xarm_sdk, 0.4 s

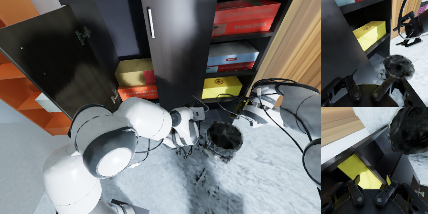R 724 -243 528, 71 38 -59, -70 45 -56, 89. L 628 -28 545, 71 -31 -64, -54 -82 -20, 90. Camera 48 2 1218, 64 25 -73, 24 -96 -12
right.set_servo_cartesian([724.3, -243.0, 528.1, -136.4, 35.8, -93.5])
right.set_gripper_position(847)
left.set_servo_cartesian([628.0, -28.1, 544.8, -162.3, -47.9, -46.9])
left.set_gripper_position(850)

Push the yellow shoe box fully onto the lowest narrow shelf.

right.set_servo_cartesian([719.3, -241.7, 537.9, -134.5, 36.1, -91.9])
right.set_gripper_position(850)
left.set_servo_cartesian([626.3, -28.2, 546.2, -162.4, -48.0, -46.9])
